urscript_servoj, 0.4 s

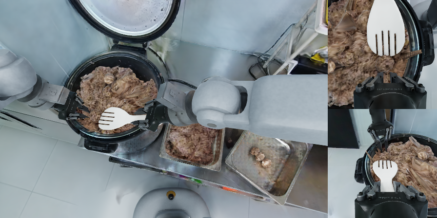R joints -110 -67 85 116 122 -20 -4, 386 140 343, 20 68 -71, 96 -28 0, 31. L joints 87 45 -33 -102 -49 -5 58, 434 321 271, 10 -20 -97, -95 26 -15, 16. Camera 180 52 876, 40 -1 -91, -4 -100 0
servoj([-1.9191, -1.1762, 1.4810, 2.0205, 2.1284, -0.3442, -0.0776]) # right
rq_move(178) # right
servoj([1.5104, 0.7918, -0.5827, -1.7861, -0.8496, -0.0800, 1.0101]) # left
rq_move(215) # left

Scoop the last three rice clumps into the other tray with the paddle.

servoj([-1.9107, -1.1851, 1.4687, 2.0204, 2.1319, -0.3331, -0.0821]) # right
rq_move(255) # right
servoj([1.5100, 0.8021, -0.5942, -1.8020, -0.8619, -0.0606, 1.0042]) # left
